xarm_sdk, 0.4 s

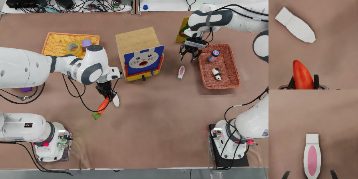R 470 -330 82, -52 18 -84, 32 95 1, 58. L 183 179 138, -35 -4 -94, -49 -85 22, 24. Camera -98 23 1034, 35 0 -94, -1 -100 -1
right.set_servo_cartesian([469.5, -329.9, 81.6, 179.4, -33.1, 161.8])
right.set_gripper_position(578)
left.set_servo_cartesian([183.3, 179.4, 137.9, 167.0, 16.3, -33.6])
left.set_gripper_position(240)

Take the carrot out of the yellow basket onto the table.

right.set_servo_cartesian([469.2, -331.2, 83.8, 179.9, -33.0, 161.0])
right.set_gripper_position(584)
left.set_servo_cartesian([149.5, 120.8, 124.6, 167.6, 16.1, -18.5])
left.set_gripper_position(4)
